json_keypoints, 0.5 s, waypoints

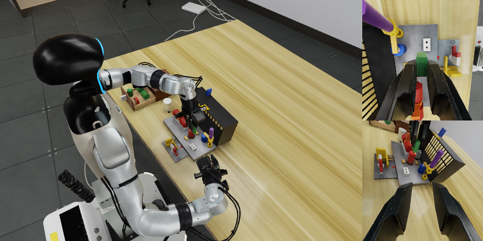R 266 -175 120, 44 84 -32, 87 -30 41, 27. L 300 -34 110, 2 -32 -95, -100 -1 -1, 11. Camera -16 -480 790, 33 56 -76, 86 -51 0
{"right": {"points": [213.8, -275.6, 158.7, 245.9, -167.7, 110.8, 286.6, -181.7, 129.9]}, "left": {"points": [298.6, 4.1, 223.1, 285.1, -34.6, 109.3, 315.7, -34.4, 109.7]}}

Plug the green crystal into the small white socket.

{"right": {"points": [213.7, -275.5, 158.5, 245.5, -167.7, 110.5, 286.6, -181.7, 129.7]}, "left": {"points": [286.4, -25.1, 192.0, 277.1, -55.5, 75.9, 297.1, -54.7, 75.8]}}
